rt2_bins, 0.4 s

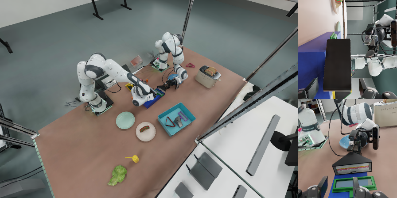R 337 18 170, -19 88 -44, 97 11 -20, 43. L 327 188 91, -21 -98 -4, -1 -4 100, 68. Camera 871 -572 1204, -40 38 -83, 68 73 0

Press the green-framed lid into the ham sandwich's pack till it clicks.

0 130 121 99 133 101 125 123 128 128 128 127 129 129 177
